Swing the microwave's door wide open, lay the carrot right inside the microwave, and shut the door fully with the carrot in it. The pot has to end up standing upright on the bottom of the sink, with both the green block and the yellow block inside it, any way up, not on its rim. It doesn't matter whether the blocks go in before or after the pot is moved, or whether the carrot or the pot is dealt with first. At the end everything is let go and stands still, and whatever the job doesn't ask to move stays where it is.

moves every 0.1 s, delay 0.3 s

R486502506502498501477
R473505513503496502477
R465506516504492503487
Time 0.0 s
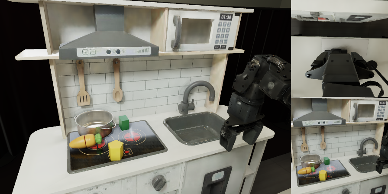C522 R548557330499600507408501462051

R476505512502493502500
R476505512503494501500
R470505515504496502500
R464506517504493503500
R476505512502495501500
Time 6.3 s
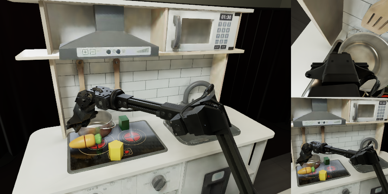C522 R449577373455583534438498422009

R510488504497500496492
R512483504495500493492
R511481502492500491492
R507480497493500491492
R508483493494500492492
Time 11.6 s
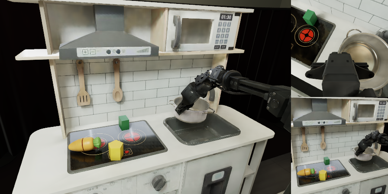C522 R531567385459582540432501427009

R506539502497501501493
R503526501497501501493
R501521501
R500521501
R500521500
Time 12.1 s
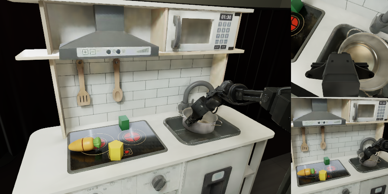C522 R538580387460582540430500429009

R500519500
R500515501
R500513501
R500512500
R500511500
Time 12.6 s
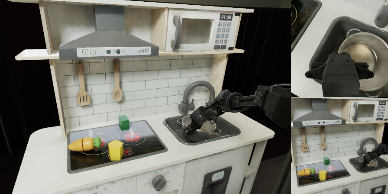C522 R538587387459582540430500428009

R500511500
R500509501
R500507500499501502517
R500506500499501502517
R500505500499501501513
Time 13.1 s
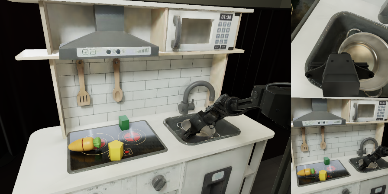C522 R538591388459582540430500428009

R500505499
R500504499
R500505499
R500504499
R500503499
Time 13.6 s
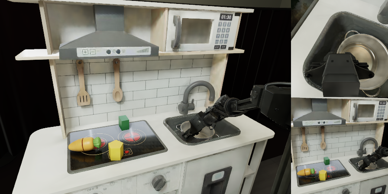C522 R538591388459581542430501429024

R500503499
hold
hold
hold
hold
